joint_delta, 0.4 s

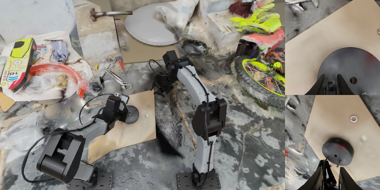R joints 17 117 112 -71 -26 62, 402 -46 173, 8 49 -87, -64 -64 -43, 21. L joints -21 82 35 4 0 0, 345 116 75, 68 -27 -69, -37 -93 0, 15. Camera -133 35 907, 57 -2 -82, 0 -100 3

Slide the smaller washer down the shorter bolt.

R500500500500500500501 L500502499495500500495
